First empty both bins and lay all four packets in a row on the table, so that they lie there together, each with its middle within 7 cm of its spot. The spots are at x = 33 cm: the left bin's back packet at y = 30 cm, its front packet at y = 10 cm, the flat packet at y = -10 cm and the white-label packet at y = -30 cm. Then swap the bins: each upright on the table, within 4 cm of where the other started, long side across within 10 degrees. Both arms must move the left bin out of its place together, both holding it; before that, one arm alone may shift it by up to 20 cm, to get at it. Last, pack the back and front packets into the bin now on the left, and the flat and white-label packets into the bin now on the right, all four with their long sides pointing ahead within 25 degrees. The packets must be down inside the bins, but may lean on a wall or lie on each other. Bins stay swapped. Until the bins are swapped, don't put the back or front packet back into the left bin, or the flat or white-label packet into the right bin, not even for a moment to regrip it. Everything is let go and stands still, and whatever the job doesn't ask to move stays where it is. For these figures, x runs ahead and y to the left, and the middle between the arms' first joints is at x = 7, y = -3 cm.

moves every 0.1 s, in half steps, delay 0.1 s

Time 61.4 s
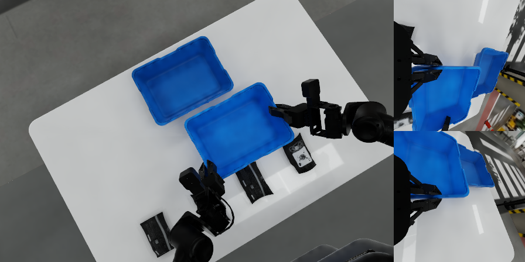C582 R559771312447577535582536543011e658681251 L502767264499578563582465545012e474708145

R566500535 L569496536
R566500535 L567496537
R566506535e516482496 L567500537
R566510535e511488495 L567506537
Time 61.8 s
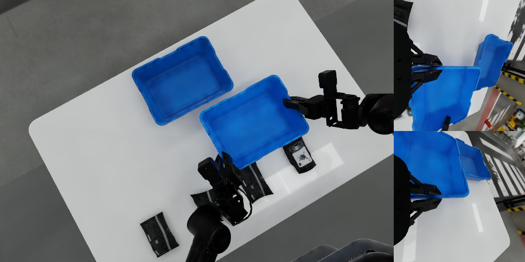C582 R572771319447577535582537543011e662675251 L515767271499578563582465545012e482714153

R560510529 L561508531
R547520524 L548516528
R534528520 L537524522
R526530515 L530526516
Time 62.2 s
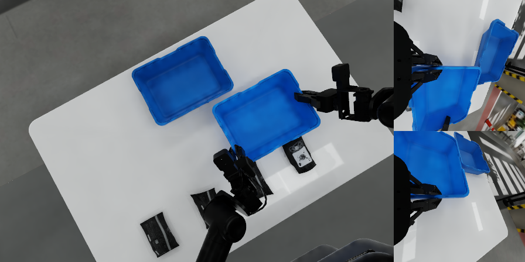C582 R583774325447577536582537543011e664674251 L526771277500578563582465544012e490716160

R518520512 L522516512
R513518510 L515514511
R510518509 L513514510
R509516505 L512514508
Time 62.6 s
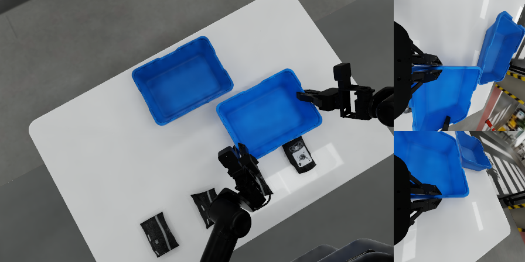C582 R586779326447577535582537543011e662676251 L529775279500578563582465544012e493717162

R507514506 L510510509
R505512507 L509508507
R505512507 L509508507e494498511
R507512506 L509508507e491496515
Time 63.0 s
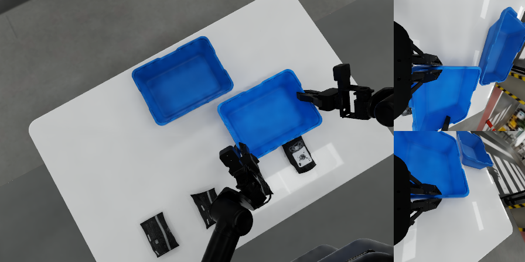C582 R587782327447577535583536543011e661678251 L530778279500578563582465545012e494717163

R504508505 L507504506
R503504501 L506500504
R502504499 L505500502
R504504498 L507500501
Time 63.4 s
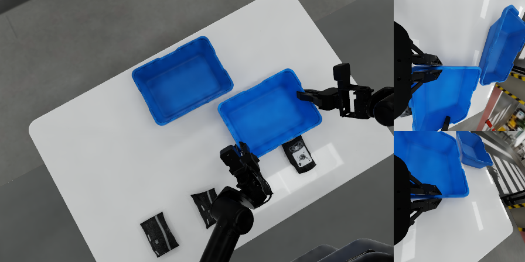C582 R588782328447577536582536543011e660679251 L530779280499578563582465544012e493717164

R504504498 L507500501
R504504498 L507500501
R504504498 L504498500
R501504497 L504498500
R501504497 L504498500
R501504497 L503498501
R501504497
R501504497
R501504497
R501504497
R501504497
R501504497 L503498501502500499540
R501504497 L503498501502500499540
R501504497 L497500497501498502540
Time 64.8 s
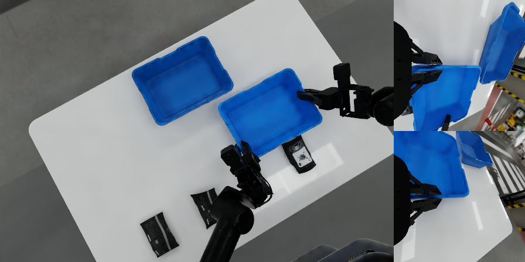C582 R588783328447577536582536543011e660679251 L532779281501577564582463543027e493717165

R503502497 L486506493497496503524
R503502497 L491484493501498502512
R503502497 L492458497504500500505e476494495
R503502497 L477430503506500500500e465492493
